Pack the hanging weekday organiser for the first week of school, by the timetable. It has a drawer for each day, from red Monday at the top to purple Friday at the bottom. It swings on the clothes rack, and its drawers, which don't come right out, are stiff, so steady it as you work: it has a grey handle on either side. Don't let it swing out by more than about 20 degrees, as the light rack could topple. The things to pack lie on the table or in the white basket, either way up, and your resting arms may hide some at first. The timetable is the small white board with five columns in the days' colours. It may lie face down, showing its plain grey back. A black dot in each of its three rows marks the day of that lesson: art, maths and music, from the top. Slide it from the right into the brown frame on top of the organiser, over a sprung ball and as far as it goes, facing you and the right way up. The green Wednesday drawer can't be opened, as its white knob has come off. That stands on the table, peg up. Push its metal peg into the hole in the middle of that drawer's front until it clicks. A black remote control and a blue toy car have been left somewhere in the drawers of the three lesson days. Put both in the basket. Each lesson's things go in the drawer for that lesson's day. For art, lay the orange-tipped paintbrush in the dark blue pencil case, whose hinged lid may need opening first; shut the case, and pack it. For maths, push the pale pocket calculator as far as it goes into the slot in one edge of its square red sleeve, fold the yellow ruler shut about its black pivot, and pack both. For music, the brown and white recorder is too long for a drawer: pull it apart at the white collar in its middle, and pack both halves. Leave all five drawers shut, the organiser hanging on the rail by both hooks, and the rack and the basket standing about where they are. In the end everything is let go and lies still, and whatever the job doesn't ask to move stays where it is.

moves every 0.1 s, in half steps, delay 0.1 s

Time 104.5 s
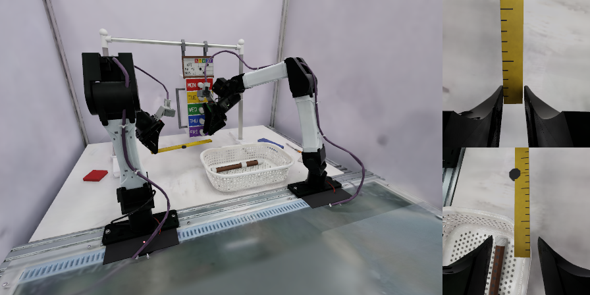C524 R482576450428550452455518587051 L439584427550582526547500412021

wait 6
R500514500499500502500
R500526503
R500538503497500503500
R503542500
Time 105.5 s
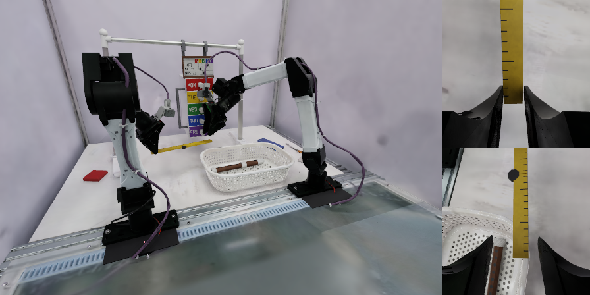C524 R482577450428550452454517587051 L439584427551582526547499412021

R502540501
R502528501
R502526501
R503528500
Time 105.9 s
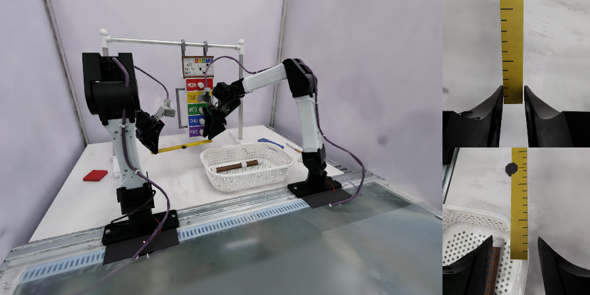C524 R482580450427550453454516587051 L439584427551582526547499412021

R503532500493498499500
R504534498494498498500
R504534498494498498500
R504534498493498496500
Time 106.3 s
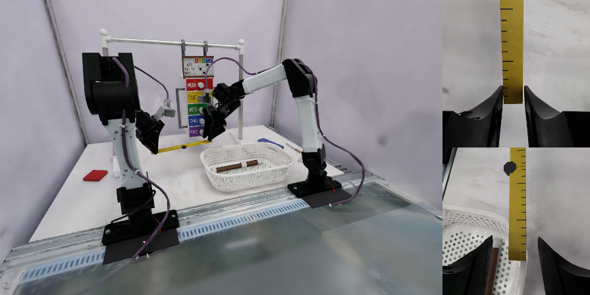C524 R482581450427549453454516587051 L439584427551582526547499412022

R504532498493500496500
R504530498493500496500
R504530498493498496500
R505530497493498496500
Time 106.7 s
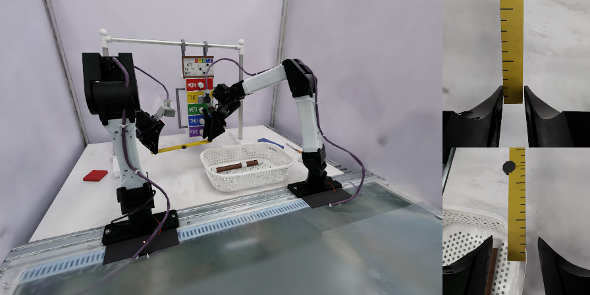C524 R482582450427549453454515587051 L439584427551582526547499412022

R505526497493498496500
R504518495493498499500
R501506496
R498496499
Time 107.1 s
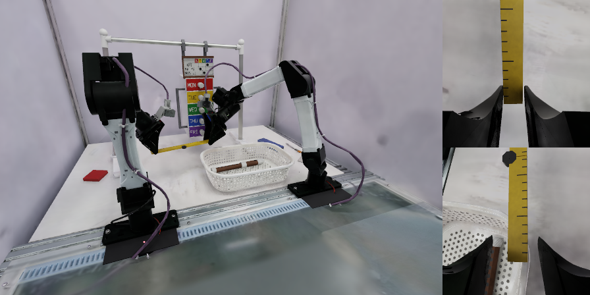C524 R482586449428550451454520587051 L439584427551582526547499412022

R499494502
R500496503
R500498503
R502498504
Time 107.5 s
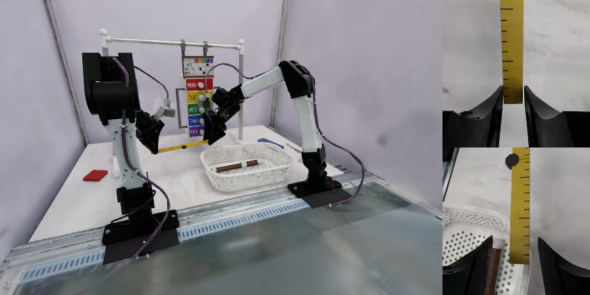C524 R482586449428548450453520586051 L439584427551582526547499412022

hold
hold
hold
hold
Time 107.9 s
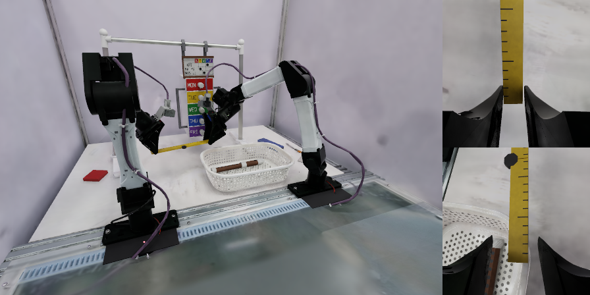C524 R482586450428548450453519586051 L439584427551582526547499412022

hold
R500498500501500498460
R500498500501500498460
R500498500501500498460
R500498500501500498478
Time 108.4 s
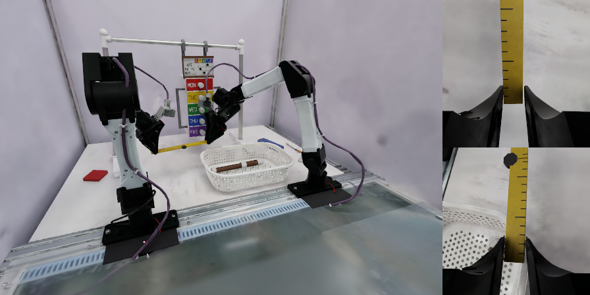C524 R482586450428548450453519586023 L439584427551582526547499412022

R500498500501500498478
R500498500501500498478
R506498490501514498490 L505500488500486500490
R512498479500528500490 L510500479500474500490
R516498472500540500490 L516500469500460500490
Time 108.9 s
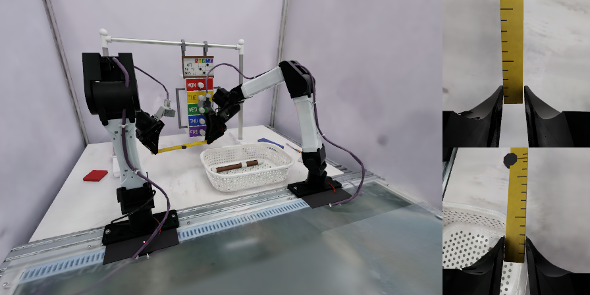C524 R483587449426548452456520587023 L440585426550582526549498413022

R515490470501550498490 L514496468502452501490
R502484476503554500490 L511494475505446504490
R497488479503556500490 L508498481502444504490
R497492479502558501490 L510500485500442503490
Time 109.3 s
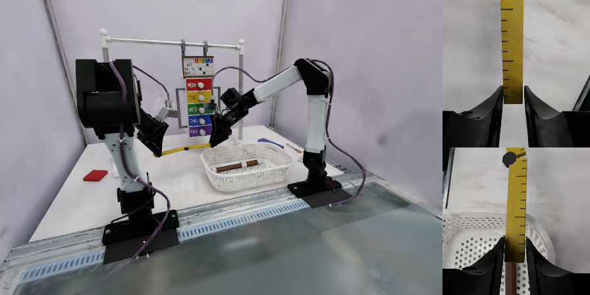C524 R487587442419549467473520594023 L444584419544582535565498424022

R494490479500560503490 L512500489503442503490
R491486479500560506490 L515500492504440501490
R487482478502560507490 L515498494506440500490
R483478480501560508490 L517496499506440500490
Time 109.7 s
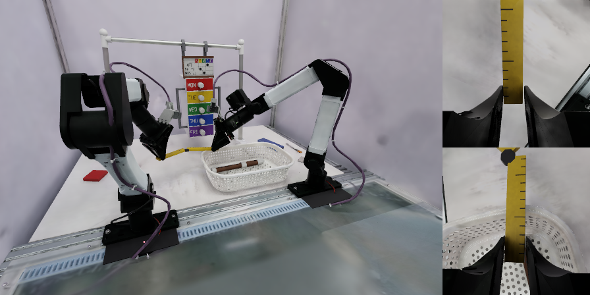C524 R489588436416552486496520598022 L448585414534584542580498440022

R483478480502562510490 L519496503507440498490
R481476482502560513490 L523496507507438498490
R480472480504562514490 L526496509510438498490
R477468483504562517490 L528494513511436496490
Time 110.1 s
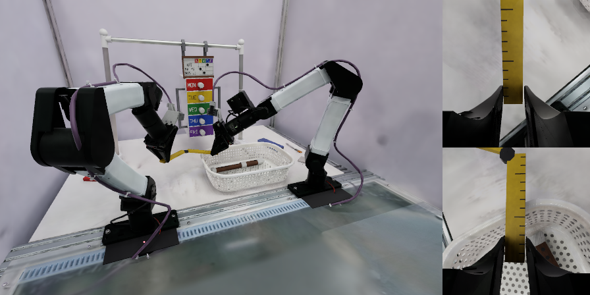C524 R488590430418556506520519596022 L452585411521586547591500459022

R473466485504562519490 L530494515512434495490
R473464485504560519490 L533492517514434493490
R470462485503560521490 L533492520515434492490
R472464492503548521490 L523492522513446490490
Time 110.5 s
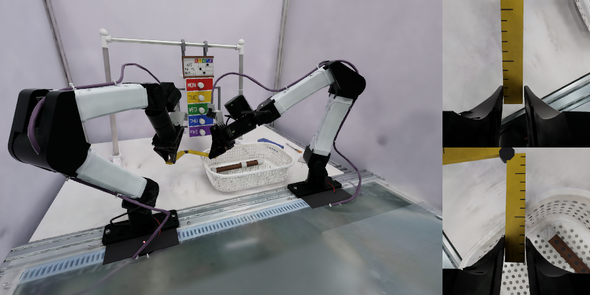C524 R488590425422556527542515590022 L457585409508586551598504479022

R468464494502544520490 L519490524513448490490
R467460496502542520490 L519486524515452492490
R467460493502542520490 L521482525516452493490
R470460495500534521490 L512480526515462494490
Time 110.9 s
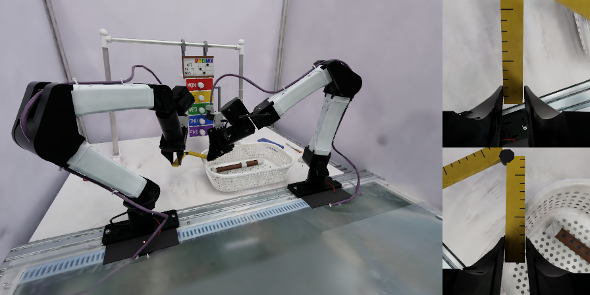C524 R486591422427556540555513583022 L461587409499586551600503496022

R471460497500532521490 L511480525515464494490
R473460495499530520490 L512478526515466494490
R470462493499534520490 L515478526517464496490
R471464491499536520490 L515480526517464496490
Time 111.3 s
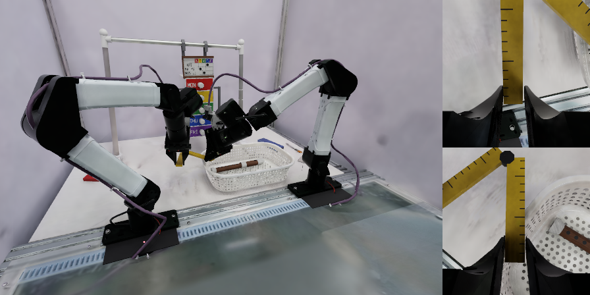C524 R484590421431555547562512577022 L463587409493586550600503507022

R474466494499530520490 L511480525517470496490
R479466498500524521490 L506480524515476494490
R482464500500518521490 L503480524515482494490
R482464503500516521490 L501478524517484496490
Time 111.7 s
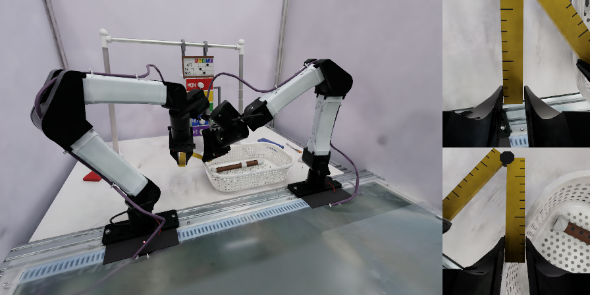C524 R483590420434555552567512573022 L465587409490586550599503514022

R482466503499516520490 L501478524517486496490
R482466503499516520490 L499478526517488496490
R483468504499514520490 L496482523515488497490
R485474503499510517490 L497488519513492498490
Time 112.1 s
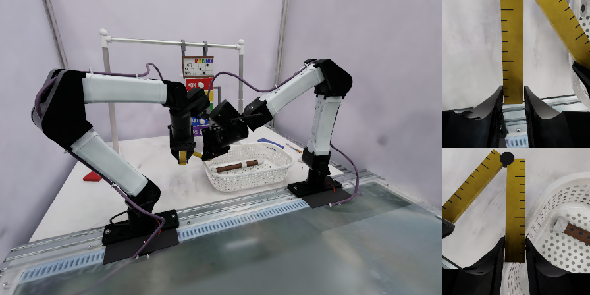C524 R482588420435552555569513571022 L465585410490585552598502517022

R486478501497506513490 L497492516511494499490
R487482500497504513490 L495492512508496499490
R487484497497502510490 L495494509506496502490
R488488495496500507490 L495498506
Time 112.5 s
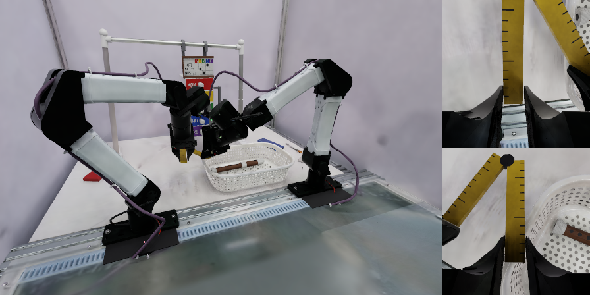C524 R482587421435550557572515568022 L465584411490583555598500520022

R492490494498498506490 L496500502
R492494494496496505490 L496502502
R494494492497496503490 L497502500
R494494492 L497502500
